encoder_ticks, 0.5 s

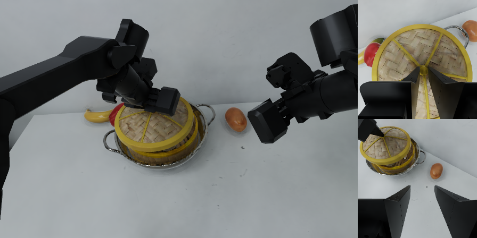R joints 13 82 69 -37 -13 -15, 367 -165 221, 56 38 -74, 56 -83 0, 40. L joints -23 120 109 -50 0 0, 479 93 165, 44 -18 -88, -40 -92 -1, 11. Camera 35 3 549, 71 3 -70, -3 -100 -8
2200,2980,2836,1629,1896,1877,40,1783,3418,3293,1474,2044,2053,11

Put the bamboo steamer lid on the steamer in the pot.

2200,2980,2836,1629,1896,1877,40,1769,3458,3338,1468,2037,2052,0
